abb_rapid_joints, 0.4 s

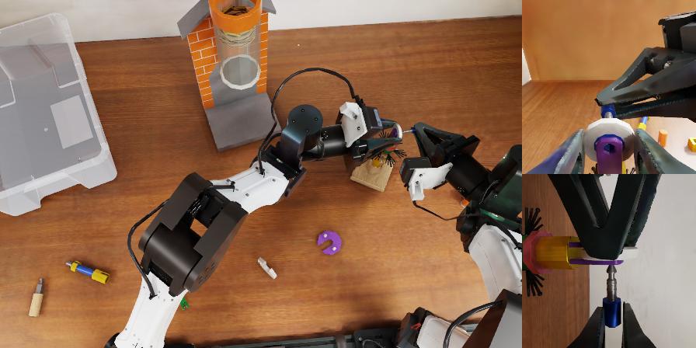R joints -29 75 31 22 -51 -103, 360 -291 190, 88 41 -24, 26 1 97, 10. L joints -43 129 82 48 43 2, 362 -238 190, 8 -100 0, -100 -8 -1, 31. Camera 23 29 893, 37 -3 -93, -8 -100 0
T_ROB_R: MoveAbsJ [-28.8,75.1,30.8,21.7,-51.2,-102.7], vmax, fine, tool0;
T_ROB_R: g_MoveTo 10.2;
T_ROB_L: MoveAbsJ [-43.5,129.2,82.1,47.8,42.6,1.7], vmax, fine, tool0;
T_ROB_L: g_MoveTo 31.3;

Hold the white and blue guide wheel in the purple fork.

T_ROB_R: MoveAbsJ [-27.5,74.0,30.1,22.1,-49.6,-101.9], vmax, fine, tool0;
T_ROB_R: g_MoveTo 0.0;
T_ROB_L: MoveAbsJ [-43.5,129.2,82.1,48.1,42.6,1.6], vmax, fine, tool0;
T_ROB_L: g_MoveTo 28.4;
